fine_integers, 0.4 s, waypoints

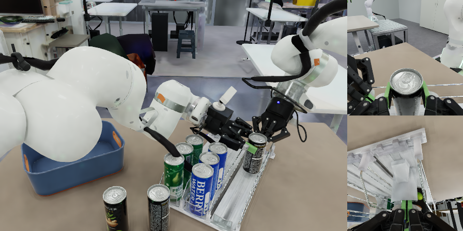R 529 -278 73, -40 46 -79, -76 -65 1, 0. L 471 -246 118, -51 -82 -25, -85 53 0, 53. Camera -153 9 562, 87 -1 -49, 0 -100 3
52859,-27765,7262,-24924,11464,8603,45,47073,-24560,11767,9169,-16422,7072,5284

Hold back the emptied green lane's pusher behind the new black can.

52859,-27766,7259,-24920,11461,8603,1,47390,-24659,10853,9152,-16326,7158,2464
